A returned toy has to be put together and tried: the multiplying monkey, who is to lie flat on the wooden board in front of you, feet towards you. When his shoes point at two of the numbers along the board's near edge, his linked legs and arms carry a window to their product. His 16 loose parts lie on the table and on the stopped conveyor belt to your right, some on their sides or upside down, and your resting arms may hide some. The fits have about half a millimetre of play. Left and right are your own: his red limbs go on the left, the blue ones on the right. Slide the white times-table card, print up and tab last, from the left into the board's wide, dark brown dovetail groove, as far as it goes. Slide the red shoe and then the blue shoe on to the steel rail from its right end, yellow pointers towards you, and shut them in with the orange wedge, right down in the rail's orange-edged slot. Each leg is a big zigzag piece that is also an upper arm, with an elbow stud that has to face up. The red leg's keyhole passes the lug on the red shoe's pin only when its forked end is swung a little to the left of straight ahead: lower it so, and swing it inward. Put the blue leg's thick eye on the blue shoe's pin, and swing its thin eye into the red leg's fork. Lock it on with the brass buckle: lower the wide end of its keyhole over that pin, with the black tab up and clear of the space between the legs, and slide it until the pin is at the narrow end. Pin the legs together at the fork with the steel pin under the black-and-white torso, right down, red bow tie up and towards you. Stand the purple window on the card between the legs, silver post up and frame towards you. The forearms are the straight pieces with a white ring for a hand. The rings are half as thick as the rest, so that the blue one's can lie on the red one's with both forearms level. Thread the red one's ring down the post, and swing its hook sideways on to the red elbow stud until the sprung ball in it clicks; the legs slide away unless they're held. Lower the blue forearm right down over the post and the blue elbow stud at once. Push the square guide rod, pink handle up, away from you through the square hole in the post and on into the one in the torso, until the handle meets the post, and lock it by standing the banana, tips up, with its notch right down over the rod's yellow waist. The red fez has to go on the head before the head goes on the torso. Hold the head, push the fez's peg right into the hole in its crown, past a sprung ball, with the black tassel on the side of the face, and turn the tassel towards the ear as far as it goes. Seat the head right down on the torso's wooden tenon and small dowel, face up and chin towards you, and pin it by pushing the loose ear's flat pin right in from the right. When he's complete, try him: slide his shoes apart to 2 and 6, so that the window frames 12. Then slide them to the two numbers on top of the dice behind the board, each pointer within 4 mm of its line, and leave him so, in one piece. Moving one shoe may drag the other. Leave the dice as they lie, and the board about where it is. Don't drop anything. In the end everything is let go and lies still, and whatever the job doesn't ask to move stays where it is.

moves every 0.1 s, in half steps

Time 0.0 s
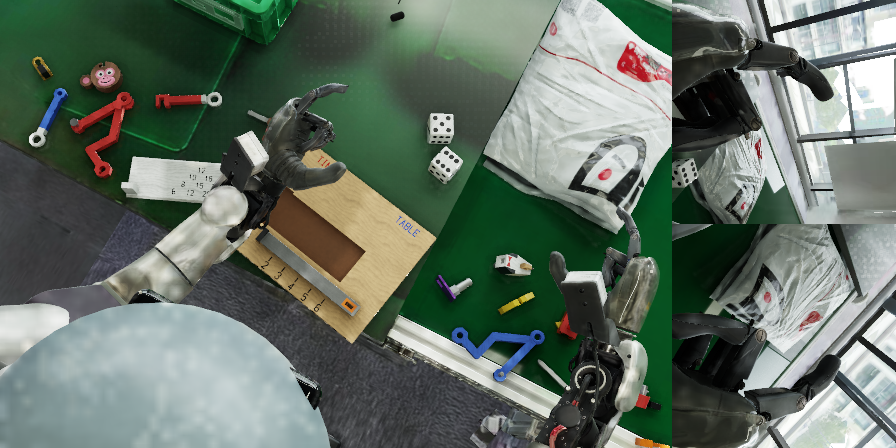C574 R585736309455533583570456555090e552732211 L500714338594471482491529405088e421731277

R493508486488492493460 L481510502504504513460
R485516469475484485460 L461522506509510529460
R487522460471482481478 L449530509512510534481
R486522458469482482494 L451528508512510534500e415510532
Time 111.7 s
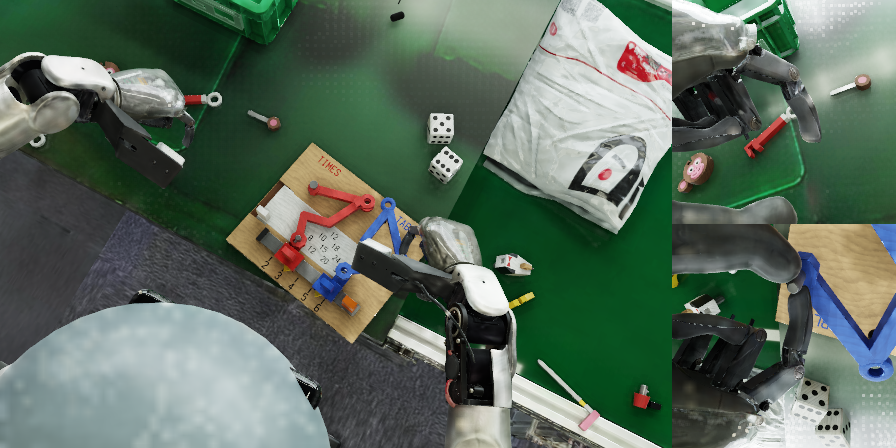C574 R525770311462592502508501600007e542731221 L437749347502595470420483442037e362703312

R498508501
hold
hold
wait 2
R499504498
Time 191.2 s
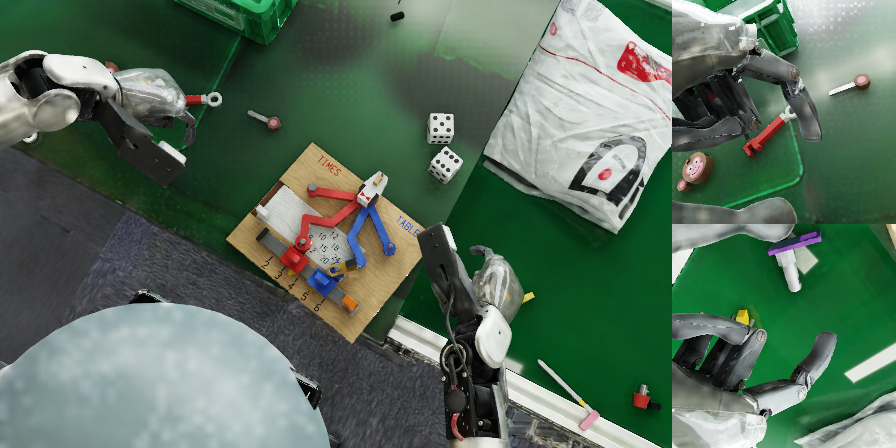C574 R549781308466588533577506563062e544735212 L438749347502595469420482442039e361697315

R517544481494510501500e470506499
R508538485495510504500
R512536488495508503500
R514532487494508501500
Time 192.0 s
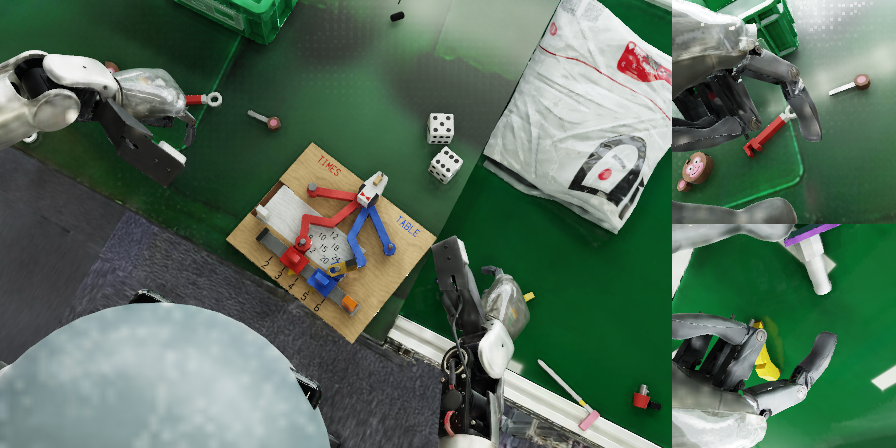C574 R554793304468589532583510555062e538735213 L438749347502595469420482442039e361697315

R501516493496504502500
R506512495
R507510497
R507510497500504500500
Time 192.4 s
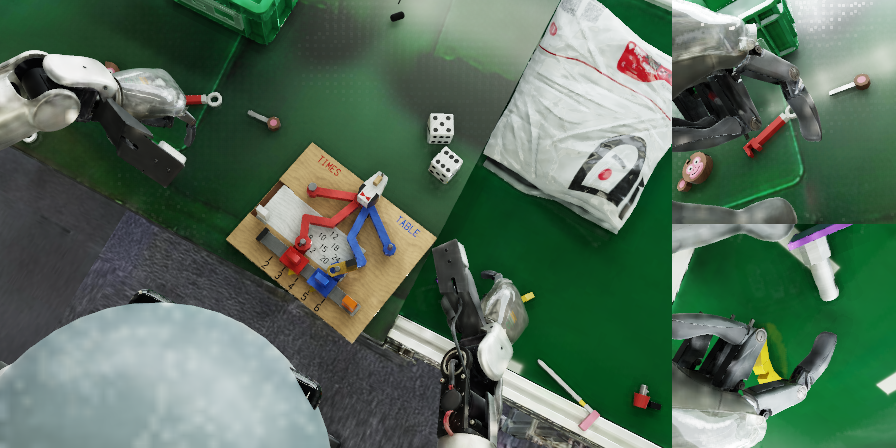C574 R554795303468589531584512554062e538735214 L438749347502595469420482442039e361697315

R505506497
hold
hold
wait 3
R498510501498500501495
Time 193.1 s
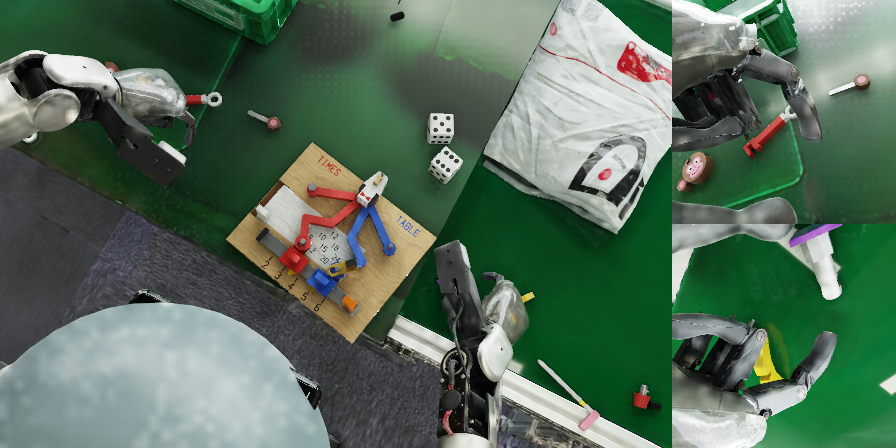C574 R555796303468589531584512552062e538735214 L438749347502595469420482442039e361697315

R497520504497500499495
R496518506
R495514507498498501500
R495508504
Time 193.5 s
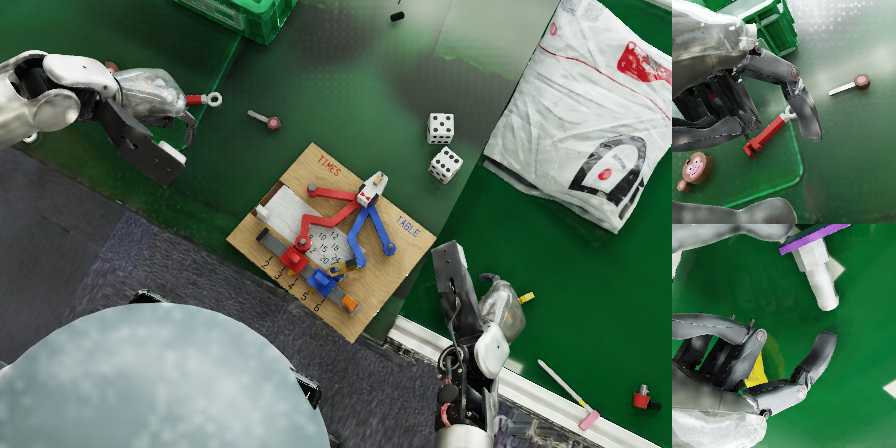C574 R554800303468590530584513552062e537734218 L438749347502595469420482442039e361697315

R495506504
R495510504
R496508502
R497506504
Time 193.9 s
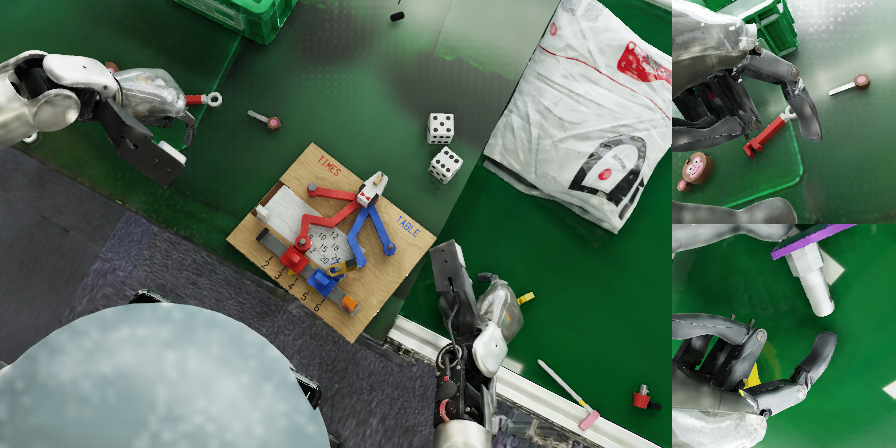C574 R554802304468590529584513552062e537733220 L438749347502595469420482442039e361697315

R496508502
R496504502500500500460
R499502503500500500460
R499500503500500500460
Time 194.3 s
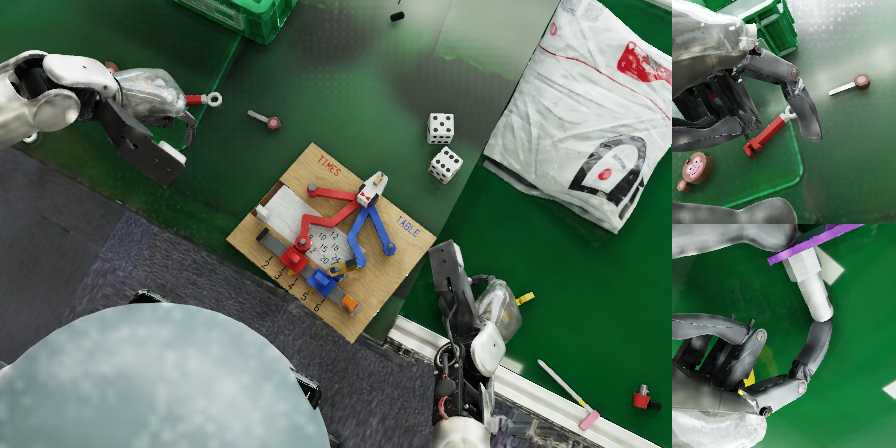C574 R554803304468590530584513552047e537733221 L438749347502595469420482442039e361697315

R500500500500500500460
R499500498500500500460
hold
hold
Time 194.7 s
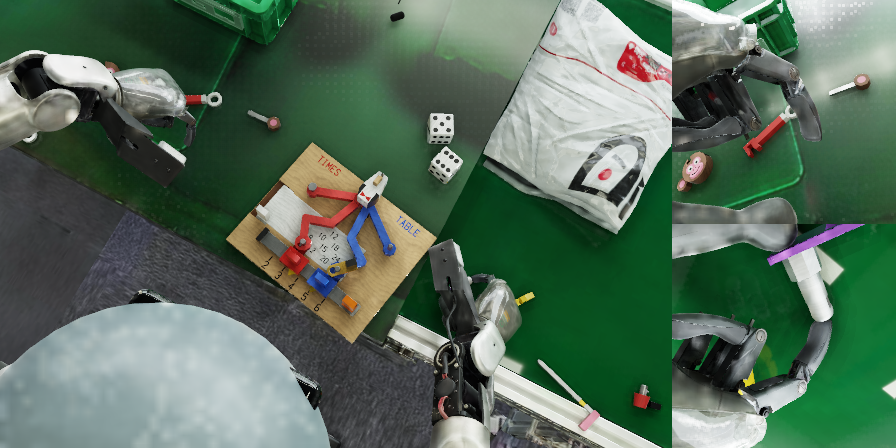C574 R553802304468590530584513552047e537733220 L438749347502595469420482442039e362698316

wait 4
R500482500 L526496485488500499495
R500462500 L553494472477498498495
R502466499 L555492476480498496500
R495460485504496498490 L553492477480496496500
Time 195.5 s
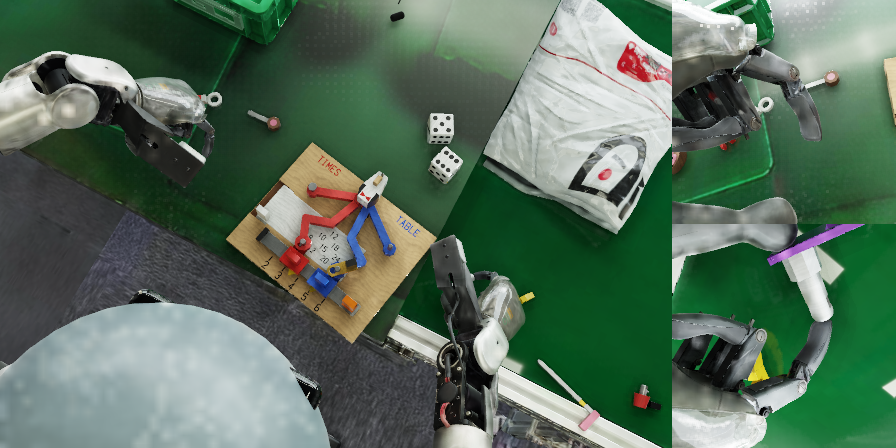C574 R553795304468590530584512553047e537735215 L446748343503590456421475443039e368701317

R486444476506494499490 L558492474476496496500
R487454473506494499490 L555494476478498495500
R485458469509494500490e477514447 L549494478480498496500
R481448465512492501490e468512442 L550494476479496497500
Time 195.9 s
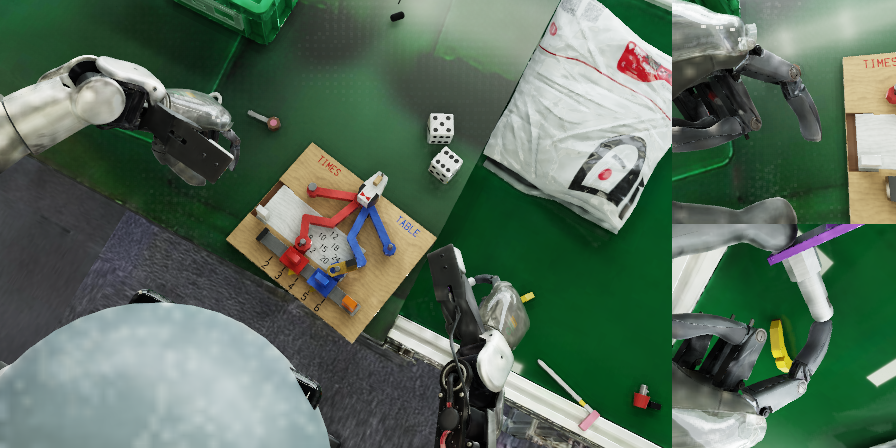C574 R551784299467588534581508558047e535738204 L456747337507581442422468446039e376705318

R473446462512492501490 L556492473478498495500
R473448462512492501490 L556492473478498495500
R476448460511490499490 L557492475479496497500
R475446461511490499490e464502453 L556494473479498497500
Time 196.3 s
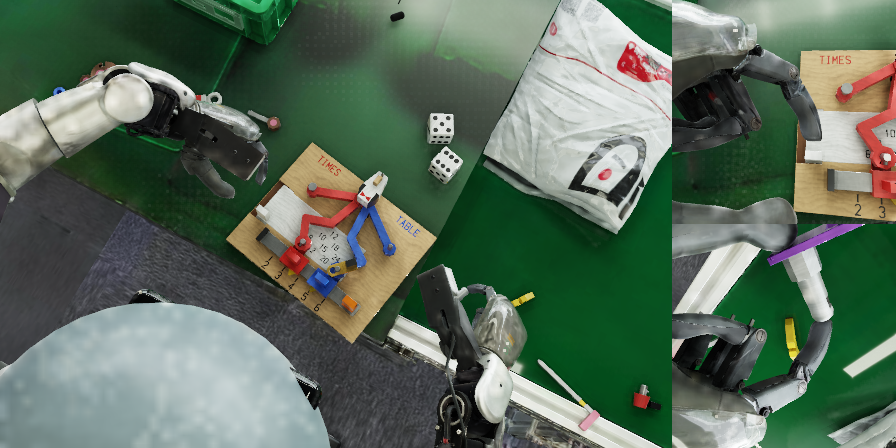C574 R546772292465585539577502564047e532739193 L467746332510570430423461450039e385708318

R471446467514488502490e458500460 L558494472476498496500
R461446474516486506490 L559492471474496497500
R465452479515486504490 L553492472479498497500
R467458487517482503490 L557492470478498495500
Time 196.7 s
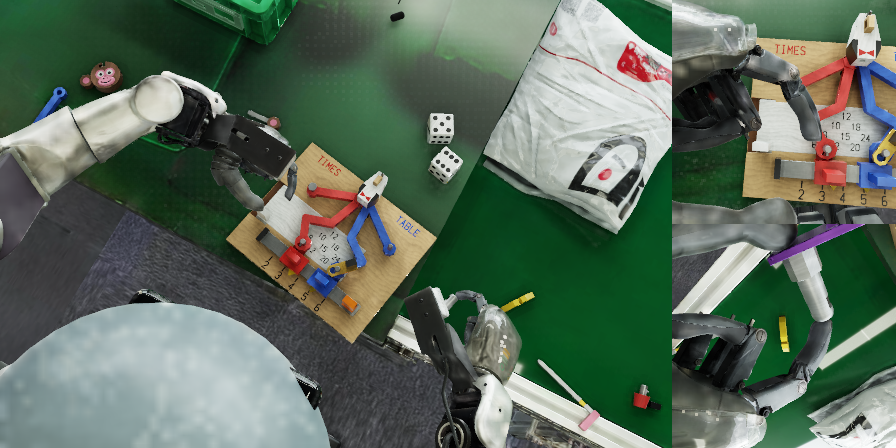C574 R539761288459579545570495571047e527739186 L478745326513557419423454455039e395711318

R462462494520478504490e494498483 L563492470473496495500
R470472497515484504490e493498490 L554494474479498497500e543498501
R470476503513484505490 L554494474479498497500e543494501
R464474508518478505490 L559492471474496497500
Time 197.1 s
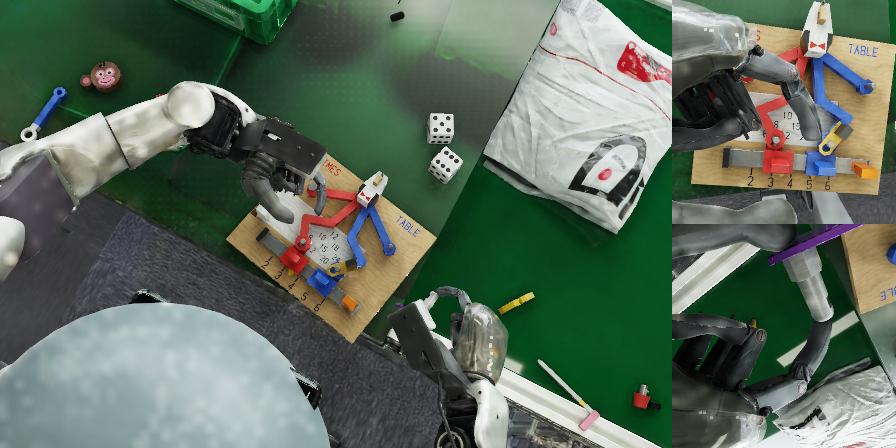C574 R532755287450573548559488580047e528738184 L489744321517541410423448462039e404711317

R474478510515484504490 L551492473479498497500
R474484515515484504490 L551494473479498497500
R467482518520478504490 L560494469474496497500
R475486517515482504490 L552492470479498497500
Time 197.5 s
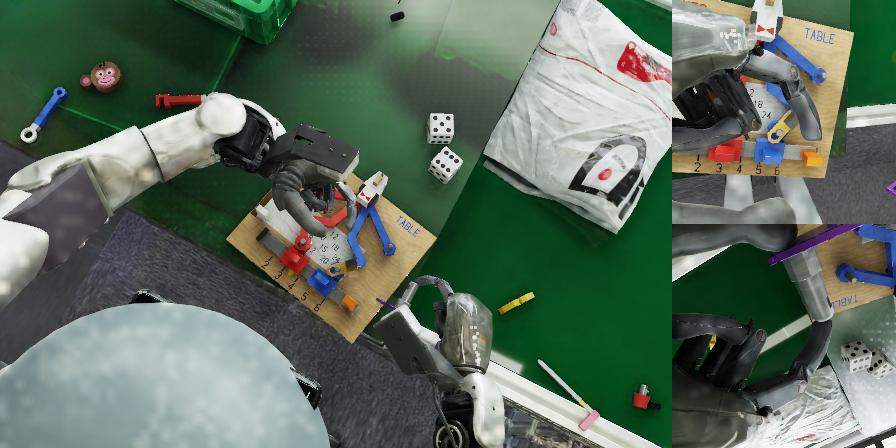C574 R526751290442565548548480585047e530739186 L500743315520525405423444469039e414712314

R472486520516482506490 L526492485492500497500
R460482528521476507490 L507496497
R456482533523472507490
R457482536523472507490 Le500490509
